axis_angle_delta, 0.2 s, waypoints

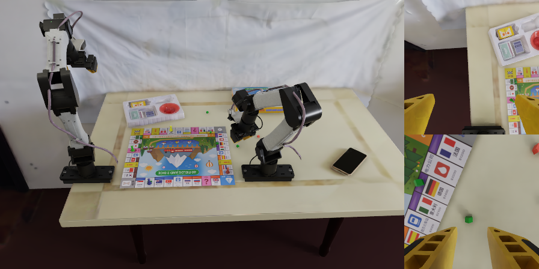R 178 -260 47, 27 14 -95, 46 -89 0, 34. L 270 389 329, 48 -1 -87, -3 -100 0, 94. Camera -917 -80 923, 79 -1 -61, -1 -100 0

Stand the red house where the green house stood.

right position: 2.0 -2.0 1.0; rotation: -0.34 0.79 -0.50 10.2; gripper: 3.5
left position: 0.0 0.0 0.0
